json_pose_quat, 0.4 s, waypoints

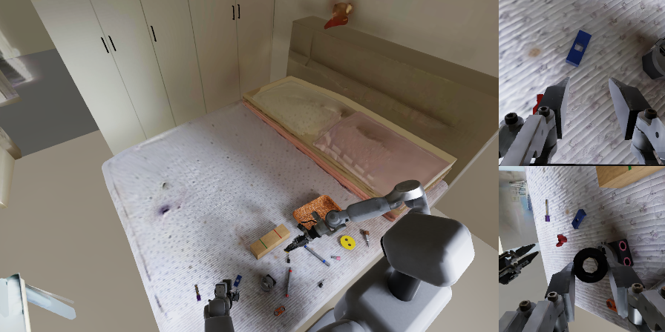R 430 -6 198, 23 77 -60, -7 -60 -80, 31. L 445 324 141, 36 -46 -81, -61 -78 16, 36. Camera 41 520 1495, 56 -40 -73, -58 -81 0
{"right": {"position": [0.430, -0.006, 0.198], "rotation": [0.438, -0.890, 0.084, -0.090], "gripper": 0.031}, "left": {"position": [0.445, 0.324, 0.141], "rotation": [0.171, 0.908, -0.287, 0.254], "gripper": 0.036}}

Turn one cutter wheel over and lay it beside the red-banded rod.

{"right": {"position": [0.417, -0.029, 0.149], "rotation": [0.259, -0.951, 0.006, -0.169], "gripper": 0.012}, "left": {"position": [0.516, 0.447, 0.079], "rotation": [0.053, 0.970, -0.172, 0.167]}}
